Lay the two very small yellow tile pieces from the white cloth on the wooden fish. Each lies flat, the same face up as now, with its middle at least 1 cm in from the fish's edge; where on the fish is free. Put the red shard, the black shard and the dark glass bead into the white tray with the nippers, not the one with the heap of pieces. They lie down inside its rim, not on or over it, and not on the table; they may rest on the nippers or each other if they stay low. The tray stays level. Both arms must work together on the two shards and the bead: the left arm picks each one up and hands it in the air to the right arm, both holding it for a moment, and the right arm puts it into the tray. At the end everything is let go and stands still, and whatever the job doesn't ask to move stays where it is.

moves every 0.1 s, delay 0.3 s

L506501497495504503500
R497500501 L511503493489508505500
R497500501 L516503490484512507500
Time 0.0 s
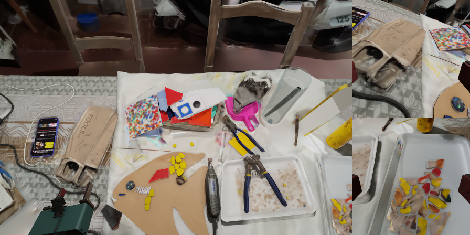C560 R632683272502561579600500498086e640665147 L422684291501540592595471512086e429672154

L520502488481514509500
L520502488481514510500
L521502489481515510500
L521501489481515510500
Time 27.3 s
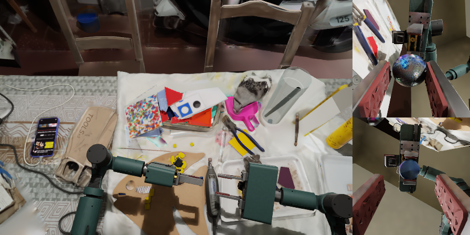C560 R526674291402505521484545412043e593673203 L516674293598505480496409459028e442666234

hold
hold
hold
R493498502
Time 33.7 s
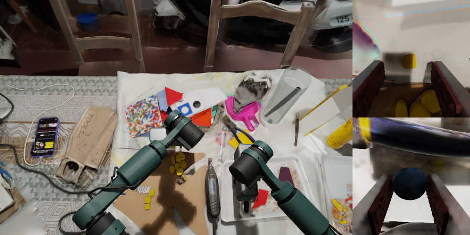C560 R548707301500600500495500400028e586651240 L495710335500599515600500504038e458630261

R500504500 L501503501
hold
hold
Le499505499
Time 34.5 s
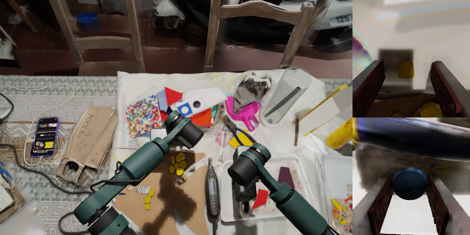C560 R548710301500600500495500400028e586652239 L496712336500599514600499503038e461623263

R500500500499500500514 L500500500500499500463
R500500500499500500514 L500500500500499500463
R500500500500500500510 L500500500500500500478e498505499
L500500500500500500489e497505499
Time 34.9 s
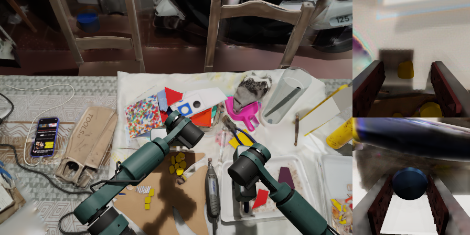C560 R548711301500600500495500400029e586651239 L496712336500599515600499503030e461623263

R500494500 L500500499500500500489
R500488500 L500500500500500500489e499505498
R501478500501495499500 L500497499
R502470500502490497500 L501490499
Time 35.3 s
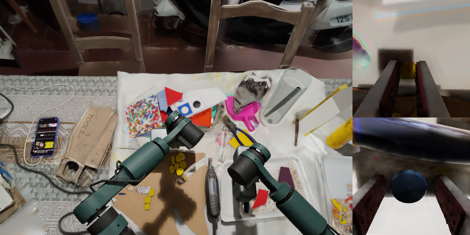C560 R549710301501600499495499400041e586651240 L497712336501599515600498504012e460624263

R512464497502486496500 L496485493e485532492
R522460494502483495500 L493480488
R537470490503483495500 L487486479
R548480487503483495500 L480493471
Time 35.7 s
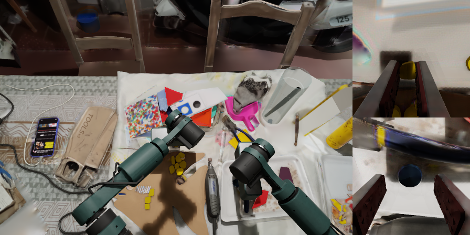C560 R550700300503600501505501400041e587651240 L497709336501599515600498503012e458628262

R552488485503483495500 L479502470
R553492485503483495500 L480505471
R553493485503483495500 L485507477
R553493485503483494500e535518488 L488511482
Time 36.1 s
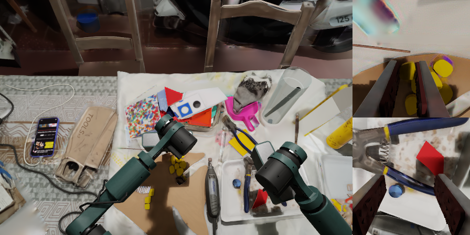C560 R566688296509599507532504405041e595656240 L490703327501599515600498504012e450644256

R551494485503483495500e535515487 L492513488
R548494486503483495500 L496513492
R541495489503483494500 L499510495
R534496491502483495500 L500508498
